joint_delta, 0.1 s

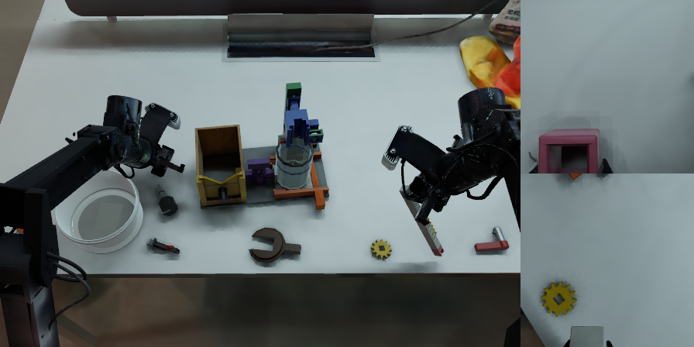R joints 0 104 100 -74 -20 -57, 385 -234 162, 16 34 -93, 87 -49 -3, 14. L joints -4 124 91 -27 9 18, 519 244 18, 45 -19 -87, -40 -92 0, 23. Camera -4 -5 852, 51 4 -86, 6 -100 0

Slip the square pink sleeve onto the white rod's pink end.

R473502513504465577486 L501491507483501501477
